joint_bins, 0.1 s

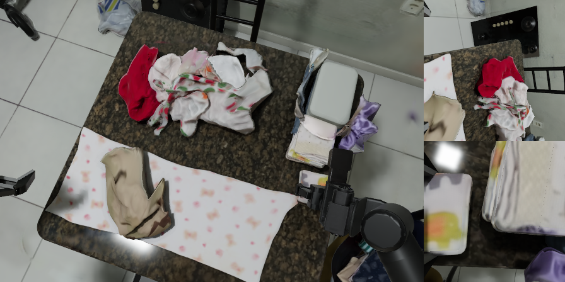R joints -35 -47 47 -100 -105 54 -57, 440 -210 37, 34 5 -94, 16 -99 0, 80. L joints 51 25 66 -138 37 48 -45, 260 475 223, 77 -23 -60, -27 -96 2, 107. Camera 219 14 959, 27 9 -96, 32 -95 0

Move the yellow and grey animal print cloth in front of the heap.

128 129 128 128 128 128 127 172 128 128 128 128 128 128 128 255
